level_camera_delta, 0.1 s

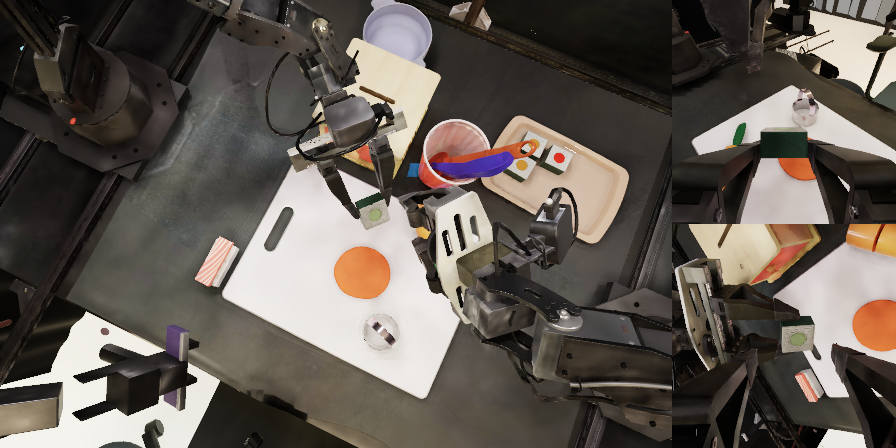R 94 496 100, -32 75 58, 33 66 -68, 57. L 47 558 137, 35 44 -83, -92 1 -38, 35. Camera 707, 0 98 19, 100 0 0

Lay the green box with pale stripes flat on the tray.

R498504498503500499501 L513490502496495498465
